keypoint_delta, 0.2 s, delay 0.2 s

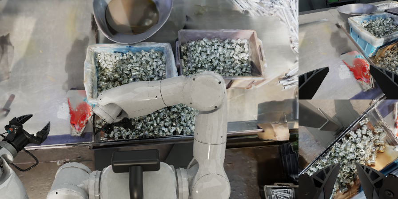R -117 1002 235, 4 100 0, -79 3 62, 33. L -451 941 224, 29 58 76, 93 2 -37, 90. Camera 1169, -1 95 32, 100 1 0

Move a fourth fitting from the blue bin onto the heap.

done
